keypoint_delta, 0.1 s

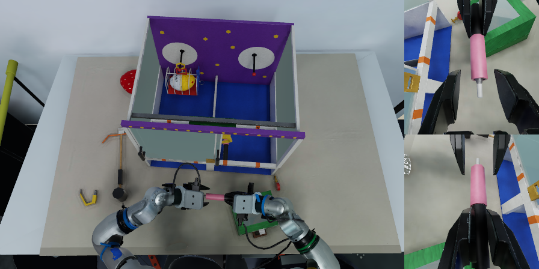R 69 918 171, -79 56 26, 8 -32 94, 16. L -1 914 177, 79 60 14, -8 32 -94, 40. Camera 1044, -1 92 39, 100 1 0

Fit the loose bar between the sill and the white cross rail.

R512503494501488534504499504 L468480496502498495503495503
